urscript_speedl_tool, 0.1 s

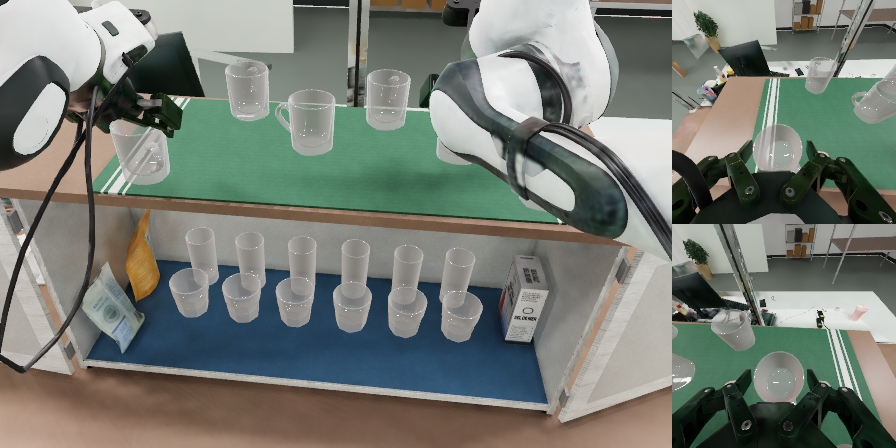R 206 373 772, 1 74 67, 100 -1 -1, 88. L -272 373 700, 5 74 67, 100 0 -7, 87. Camera 903, 1 61 79, 100 -2 0

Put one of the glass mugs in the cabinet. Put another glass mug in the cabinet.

speedl(in_tool([0.000, 0.000, 0.000, 0.00, 0.00, 0.00]), a=5) # right
rq_move(0) # right
speedl(in_tool([0.001, -0.005, 0.000, 0.00, 0.00, 0.00]), a=5) # left
rq_move(0) # left
